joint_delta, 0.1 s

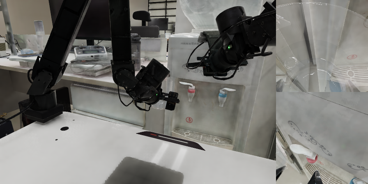R joints 45 81 30 20 13 7, 299 -62 95, 74 43 -51, 50 -87 0, 0. L joints -56 115 29 49 -45 -27, 293 79 -20, 86 -5 -50, -7 -100 -2, 73. Camera -304 -110 230, 86 40 -33, 42 -91 0

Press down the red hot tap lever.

L462575578461434432459
